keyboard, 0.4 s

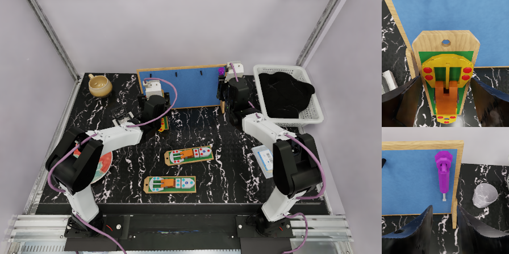R 152 678 634, -10 23 97, 99 -1 10, 31. L -128 747 589, -6 32 94, 100 -3 8, 68. Camera 889, 2 84 54, 100 -2 0

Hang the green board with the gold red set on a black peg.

L> a1 f4 s1 j2 x12
